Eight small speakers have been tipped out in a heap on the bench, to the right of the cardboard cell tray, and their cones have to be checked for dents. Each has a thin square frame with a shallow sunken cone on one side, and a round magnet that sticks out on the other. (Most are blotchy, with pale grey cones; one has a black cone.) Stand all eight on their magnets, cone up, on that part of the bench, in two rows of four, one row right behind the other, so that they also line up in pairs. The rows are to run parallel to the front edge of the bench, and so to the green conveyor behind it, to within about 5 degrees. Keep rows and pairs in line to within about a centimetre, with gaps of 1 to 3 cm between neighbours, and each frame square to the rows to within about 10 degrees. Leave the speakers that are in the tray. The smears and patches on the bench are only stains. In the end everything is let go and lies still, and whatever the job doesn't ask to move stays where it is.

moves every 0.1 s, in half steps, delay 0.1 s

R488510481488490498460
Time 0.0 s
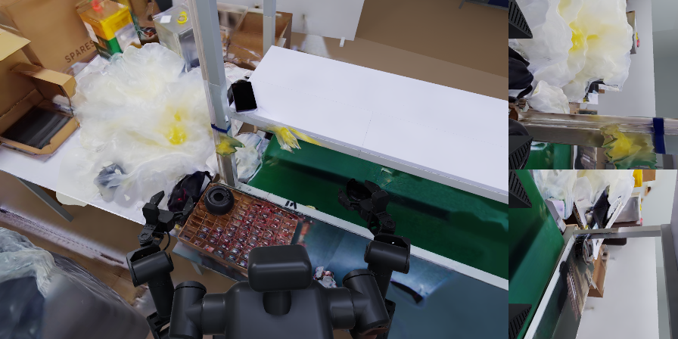C554 R590758416471528592595500530108e591784292 L421759408520526594597504478108e431788284

R473520462477482495460
R468520446471474490460
R460526436466468487460
R469524442468472485473
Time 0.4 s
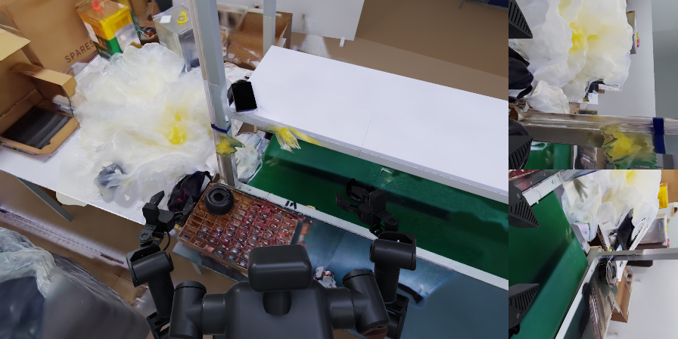C554 R583765405457549576588504547061e604779294 L421759408520526594597504478108e431788284

R469520451474474486484
R476518460478478489494
R494516470480488490500e594418499
R484522452472478486500e598398510
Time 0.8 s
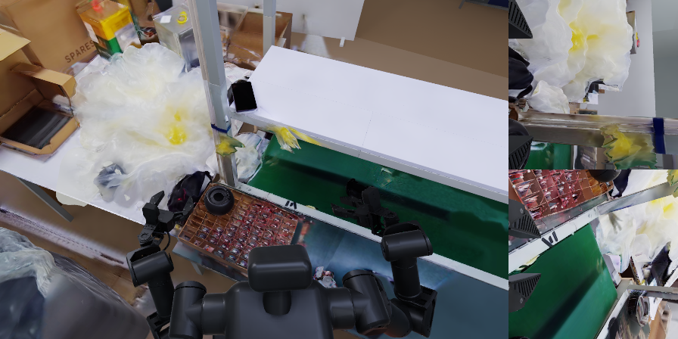C554 R576769396450562560580506560045e622765297 L421759408520526594597504478108e431788284

R469530432465466482500e595382524
R469536432466464479500
R464540429466462477500
R459536430468460475500e545370558
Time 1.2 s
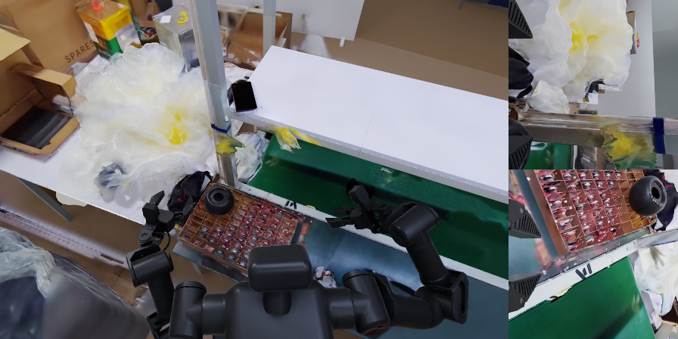C554 R568776381448581527562514577045e637743304 L421759408520526594597504478108e431788284

R465534435473462474500e539328557
R477532446477470475500
R489528457482478478500
R477514464488478481500e471500578
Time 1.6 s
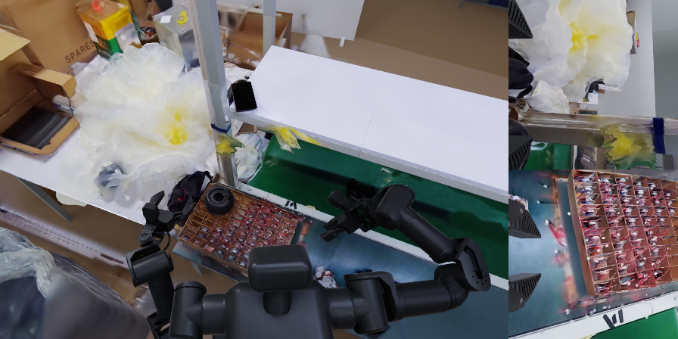C554 R563783369460591501547520586045e640723316 L421759408520526594597504478108e431788284

R469506473493480484500e478464567
R481510476492484482500
R479512471492482482500
R478514467493482476500
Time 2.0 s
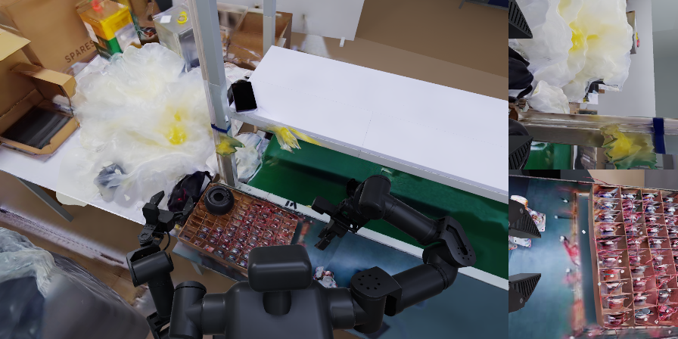C554 R557786362471595490538521590045e633719331 L421759408520526594597504478108e431788284

R477516463494484470500
R474522458493484464500
R471526451492486460500
R471532443496494452500e372400594
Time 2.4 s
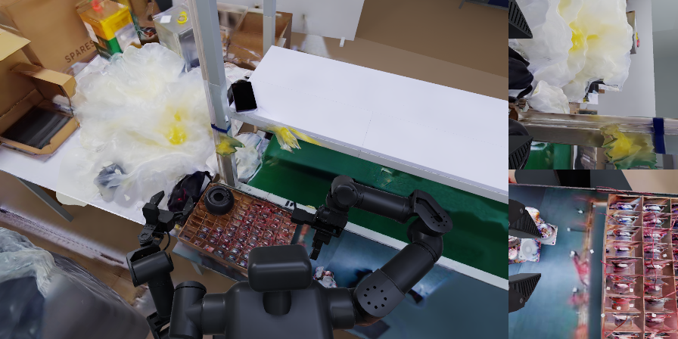C554 R551791352496598483532518593045e617708349 L421759408520526594597504478108e431788284

R474534439499500445500e337398586
R487532446503506447500
R487530456506510454500
R494526470504510470500
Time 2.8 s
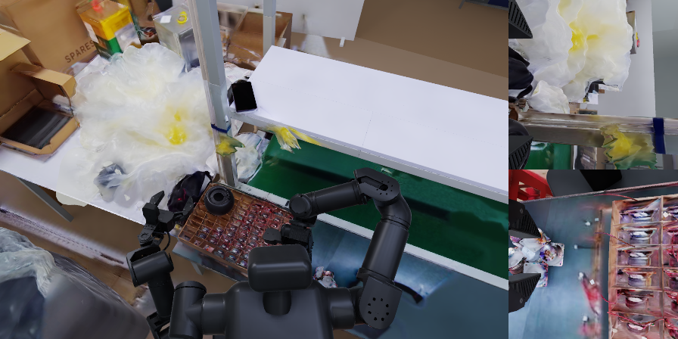C554 R544797340529594482541504591045e591694362 L421759408520526594597504478108e431788284

R499524484504506482500
R502514492502504492500e471492502
R501506496e486490499
R501500504
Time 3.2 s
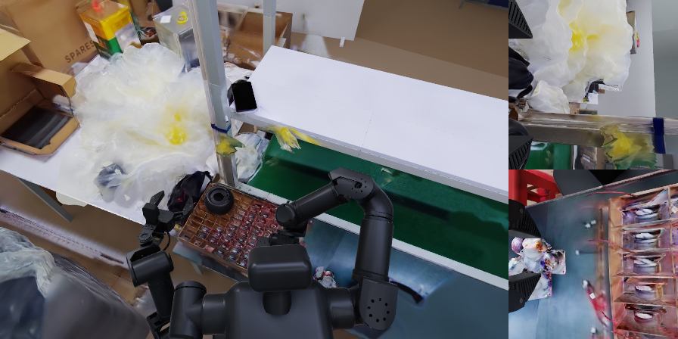C554 R544800337536592482544500590045e580693365 L421759408520526594597504478108e431788284

hold
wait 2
R510524500
R520548500
R528560492496500497500
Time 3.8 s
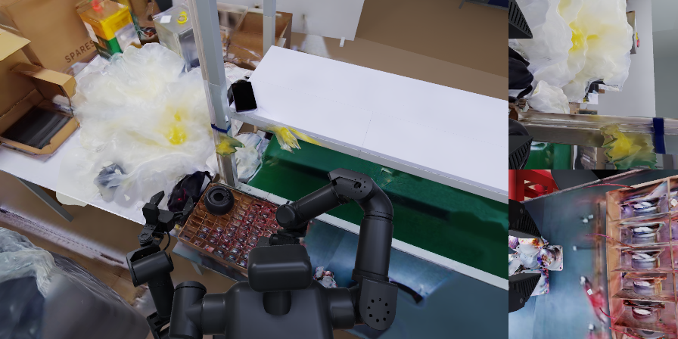C554 R546805338536592484543499590045e580695365 L421759408520526594597504478108e431788284

R529564490495500497500
R522552490
R517538489
R510524492
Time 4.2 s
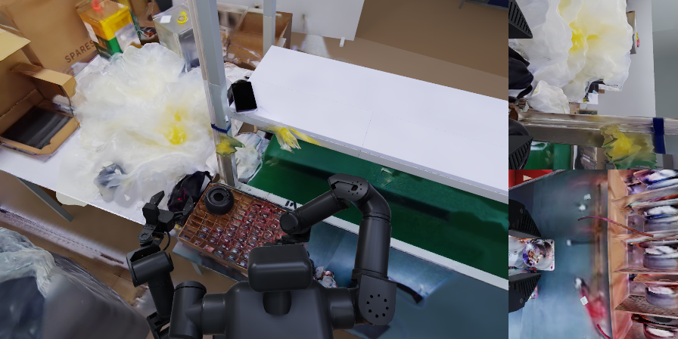C554 R551815337537591482543500590045e582703366 L421759408520526594597504478108e431788284

R508516493
R503508496500502500476
R500504498500502500476
R502500498498500500482
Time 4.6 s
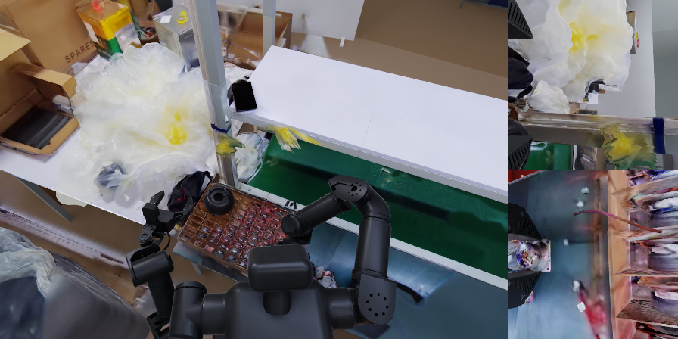C554 R551817336537591482544500590034e582705366 L421759408520526594597504478108e431788284

R502500498498500500488
R500500500500500500488
R500500498500500500488
R496492499
R492484500
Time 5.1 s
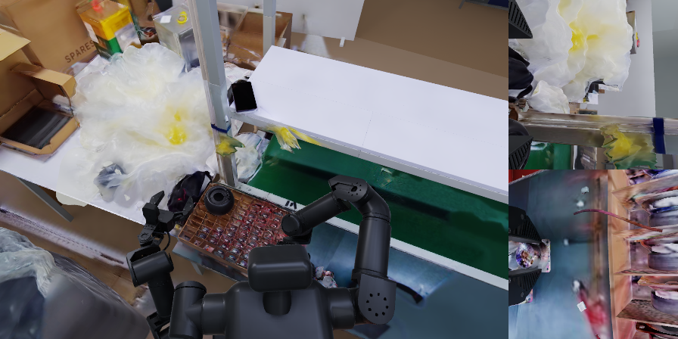C554 R551817336537591481544501590034e583704366 L421759408520526594597504478108e431788284

R490468508503500505490
R491454512506500509490e535472489
R503448525519506524490e605468467
R511448535528510541490
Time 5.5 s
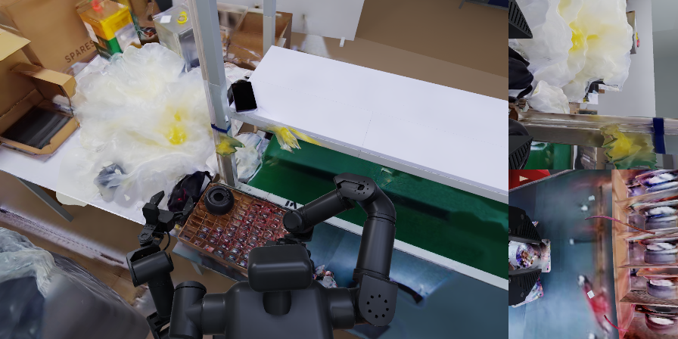C554 R550809340529595487545498589034e593701362 L421759408520526594597504478108e431788284

R514460530524508540490
R512472523520508533490
R506486509511504517490
R502494500
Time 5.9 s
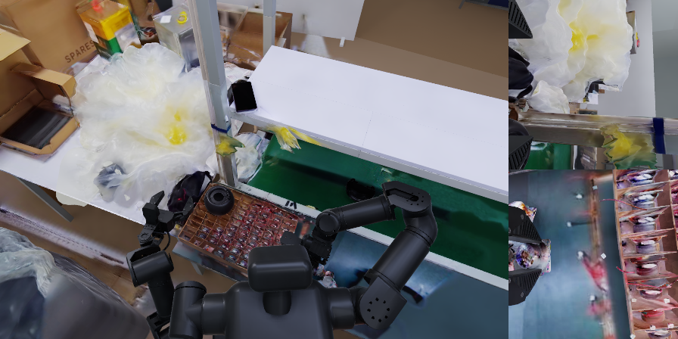C554 R553803345507600500550496586034e615699351 L421759408520526594597504478108e431788284

hold
hold
hold
R512502523510504512490
R524508544518508522490
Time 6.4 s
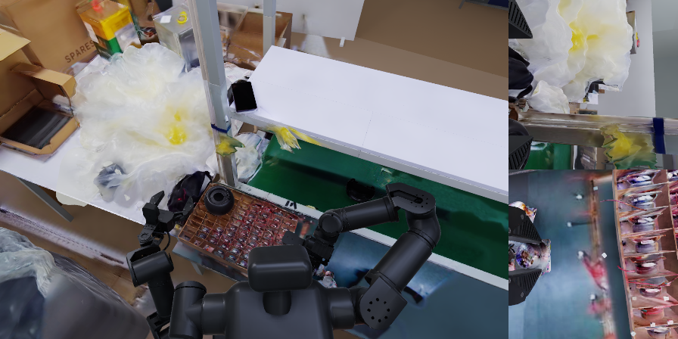C554 R554804347503600504550495586034e622702344 L421759408520526594597504478108e431788284

R534510552522514533490
R537512557526514540490
R538510551526516540490
R536510544525516538490
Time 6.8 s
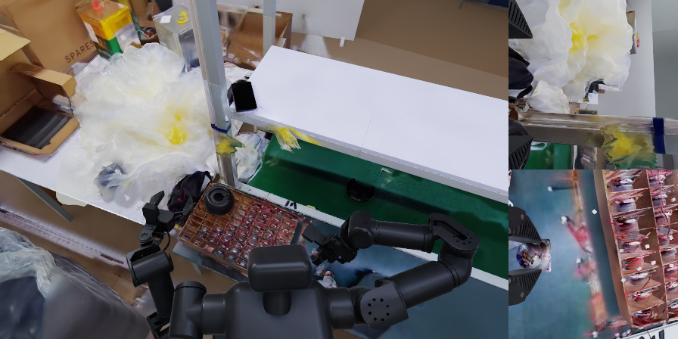C554 R560806360477594524559493581034e640712315 L421759408520526594597504478108e431788284

R536512544525516538490
R536516544525516538490
R539520547526518542490e488512371
R547526551527518547490e488502420
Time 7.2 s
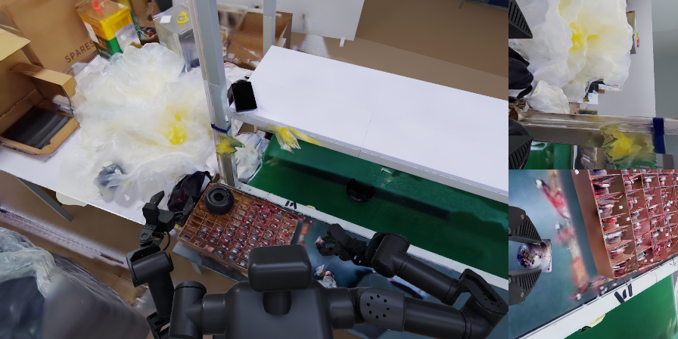C554 R566805374454575548568495573034e644722284 L421759408520526594597504478108e431788284

R550536535521516537490
R542538525518514530490
R523528519512508521490
R516532512506506511490
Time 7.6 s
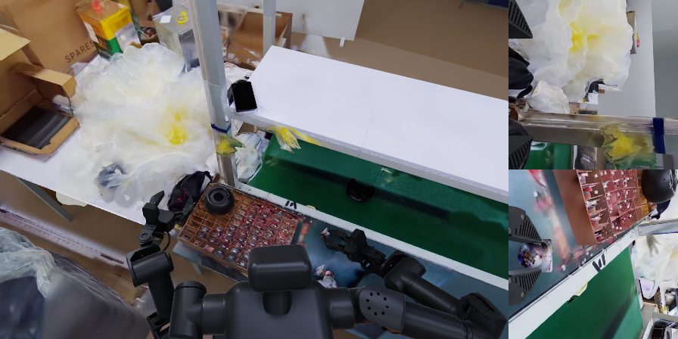C554 R574811381444555562575501567034e643725277 L421759408520526594597504478108e431788284

R504518509505502507490
R504520501
R500510500500500500524
R500504498498500500524
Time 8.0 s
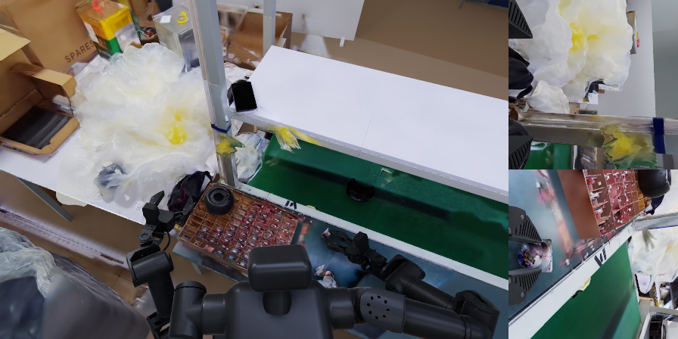C554 R574814382443552564575502566037e643727280 L421759408520526594597504478108e431788284

R500502498498500500519
R500500500500500500508
hold
hold
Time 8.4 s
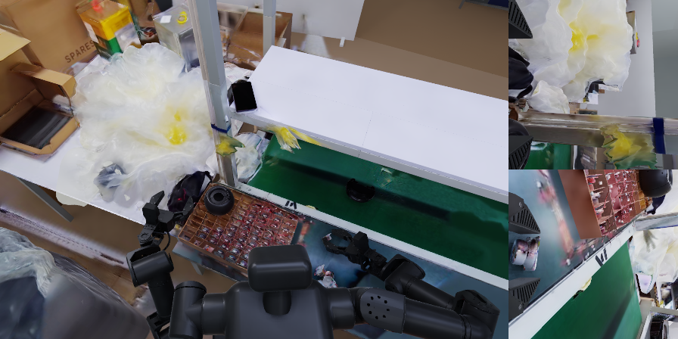C554 R574813382443552563575502566056e643726280 L421759408520526594597504478108e431788284

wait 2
R500502500491502494500
R500504500481502486500
R493494503474502480500
R493492505466502475500
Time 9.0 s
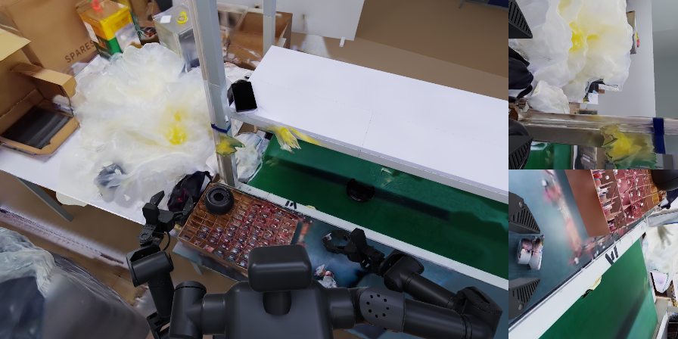C554 R575816381451566557577504563056e644724285 L421759408520526594597504478108e431788284

R489490506463502472500
R488486510463502470500
R489486512464500468500
R493490515462500467500
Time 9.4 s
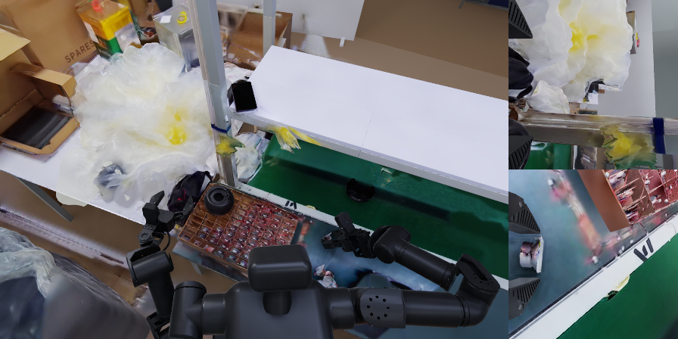C554 R574816380470589534581505558056e642717305 L421759408520526594597504478108e431788284

R495494515462500467500
R497494514462502467500
R498496510462502467500e414464637
R498498512462502467500e400476626
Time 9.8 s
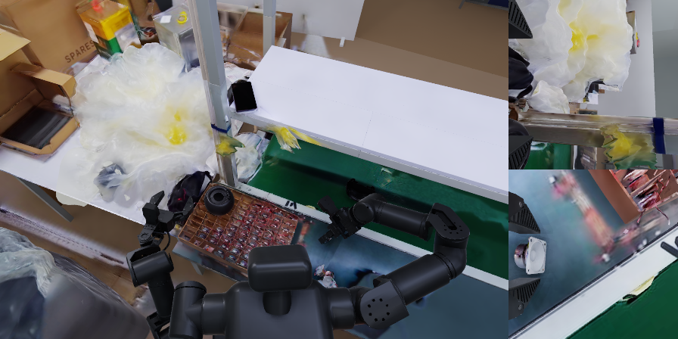C554 R574815382493600505583503555056e629707336 L421759408520526594597504478108e431788284

R492502507459504469500
R496502507459504469500
R501504506463504470500
R501506504467504473500
